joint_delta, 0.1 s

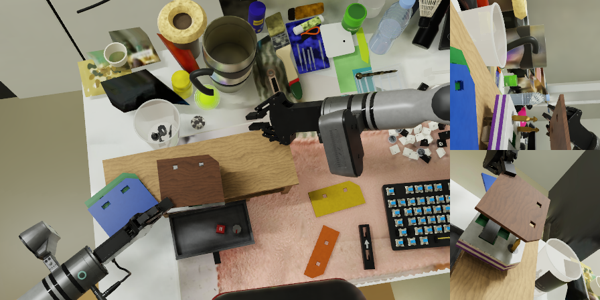R joints 37 78 -127 -77 121 44 -119, 397 -55 174, 24 78 -57, 79 19 58, 15. L joints 148 75 25 83 111 -79 -253, 271 114 178, 54 -83 -11, 1 -12 99, 4. Camera 126 36 989, 27 -4 -96, -14 -99 0

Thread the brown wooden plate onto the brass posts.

R500501499499500500500501 L512531499455502492485496
